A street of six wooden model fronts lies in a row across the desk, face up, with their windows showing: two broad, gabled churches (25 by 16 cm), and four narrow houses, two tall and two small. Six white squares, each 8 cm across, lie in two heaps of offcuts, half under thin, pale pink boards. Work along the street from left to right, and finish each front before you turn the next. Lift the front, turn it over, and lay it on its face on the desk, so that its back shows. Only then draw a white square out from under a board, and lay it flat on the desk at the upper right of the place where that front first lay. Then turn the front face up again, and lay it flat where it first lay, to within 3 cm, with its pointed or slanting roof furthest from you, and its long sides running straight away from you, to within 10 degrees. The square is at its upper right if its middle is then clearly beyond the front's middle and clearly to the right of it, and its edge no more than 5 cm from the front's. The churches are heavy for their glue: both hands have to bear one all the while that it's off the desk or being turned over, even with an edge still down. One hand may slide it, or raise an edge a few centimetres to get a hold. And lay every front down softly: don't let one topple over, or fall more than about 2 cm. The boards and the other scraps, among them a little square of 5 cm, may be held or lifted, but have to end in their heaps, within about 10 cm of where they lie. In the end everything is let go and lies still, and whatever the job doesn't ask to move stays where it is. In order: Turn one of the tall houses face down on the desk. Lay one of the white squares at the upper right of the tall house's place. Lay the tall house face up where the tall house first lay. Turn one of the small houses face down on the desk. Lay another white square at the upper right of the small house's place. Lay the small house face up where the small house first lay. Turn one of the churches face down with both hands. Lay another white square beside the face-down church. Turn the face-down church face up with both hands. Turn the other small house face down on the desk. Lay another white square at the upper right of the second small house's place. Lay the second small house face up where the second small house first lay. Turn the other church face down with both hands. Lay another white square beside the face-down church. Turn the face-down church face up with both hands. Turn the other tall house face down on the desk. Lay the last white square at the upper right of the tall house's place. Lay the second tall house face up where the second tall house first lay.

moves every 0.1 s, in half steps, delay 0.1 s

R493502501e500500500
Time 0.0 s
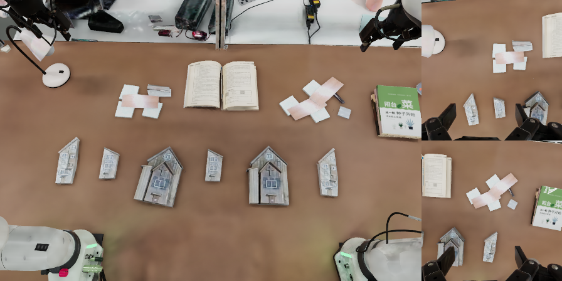C568 R615663383500600502600499509087e629619266 L379668401505600502599496487088e369622283

R470512505501498503500e497500503
R435524512501496507500e491502505
R402536514504496512500e487502506
R377544511503496514500e483502506
R355552502503496514500e479502504
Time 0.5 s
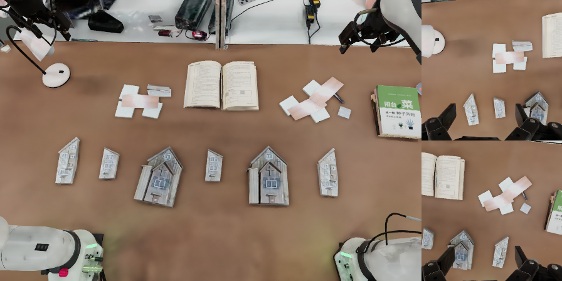C568 R598669385494600504599506512087e627620268 L379668401505600502599496487088e369622283

R334558493502496516500e474504507
R321562484501498520500e470504505
R317564467500500522500e466504499
R315566451498502521500e463504496
R315568434498502521500e461504491
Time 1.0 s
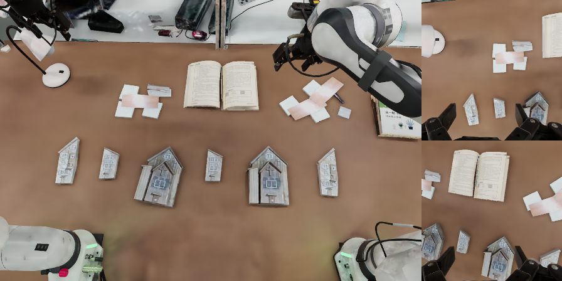C568 R551685380477597504596522515087e619621269 L379668401505600502599496487088e369622283

R324568424497504518500e459506490
R336566414495506517500e460506488
R351564405494506515500e461506484
R369560404494508515500e463506479
R386556402495510513500e467504476
